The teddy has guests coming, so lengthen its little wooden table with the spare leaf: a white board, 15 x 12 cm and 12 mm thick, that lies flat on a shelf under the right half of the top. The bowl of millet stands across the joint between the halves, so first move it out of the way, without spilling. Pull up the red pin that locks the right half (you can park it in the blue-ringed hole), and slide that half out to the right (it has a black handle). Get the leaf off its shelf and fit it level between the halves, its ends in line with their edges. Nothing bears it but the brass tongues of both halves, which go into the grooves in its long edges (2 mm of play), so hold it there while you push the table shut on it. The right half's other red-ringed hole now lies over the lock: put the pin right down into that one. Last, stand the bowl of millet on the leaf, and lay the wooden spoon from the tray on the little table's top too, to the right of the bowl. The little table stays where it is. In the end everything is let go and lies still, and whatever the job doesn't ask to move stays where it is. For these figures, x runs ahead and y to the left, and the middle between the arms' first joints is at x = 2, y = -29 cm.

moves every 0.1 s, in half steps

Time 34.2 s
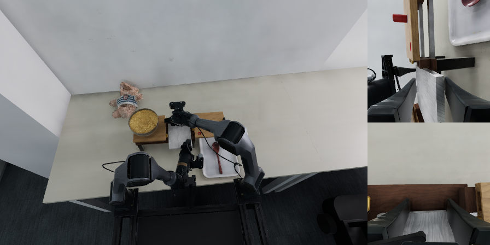C559 R487726389501589545600497504055 L499724355517530594502595469041

R479522455490500503500
R480510461490500501500
R480496465490500501500
R479468469492498501500
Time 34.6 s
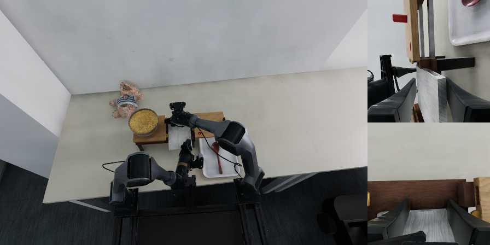C559 R488726387502590543600496502055 L499724355517530594502595469041

R476442477496498504500
R474448483497496506500
R470440480505494509500
R469438476509494509500
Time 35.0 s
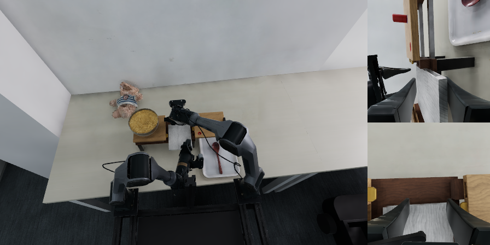C559 R489719386504591541600495502055 L499724355517530594502595469041

R469438474511494509500
R470440478513496510500
R472452483511496509500
R472458483509496509500
